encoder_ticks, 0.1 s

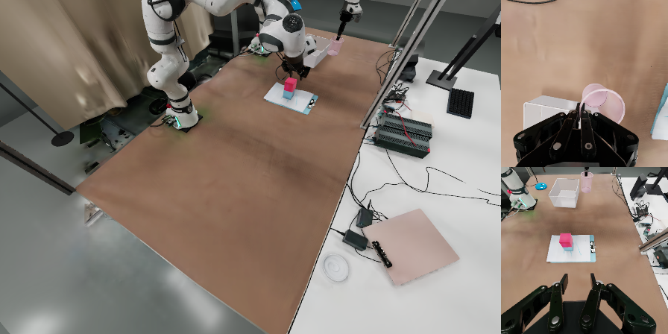R joints 6 9 14 -109 33 124 -88, 559 -201 309, -2 53 -85, 100 3 -1, 52. L joints -6 11 8 -113 -2 121 -2, 581 552 219, -4 -2 -100, 11 -99 1, 5. Camera 857 -1151 898, -30 48 -82, 86 51 -1
2121,2154,2210,808,2427,3458,1050,52,1978,2173,2139,759,2025,3428,2026,5

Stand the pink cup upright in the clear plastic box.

2121,2154,2210,808,2427,3458,1050,53,1976,2075,2161,636,2050,3479,1925,0
